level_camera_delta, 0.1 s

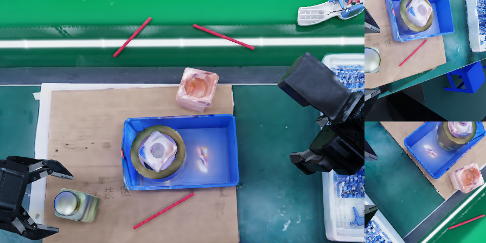R 167 668 132, -22 96 15, 63 3 78, 62. L -221 687 45, 63 76 -14, -20 0 -98, 75. Camera 844, -4 97 24, 100 4 0

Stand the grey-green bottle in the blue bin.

R506497501501501500501 L500500500500500500501
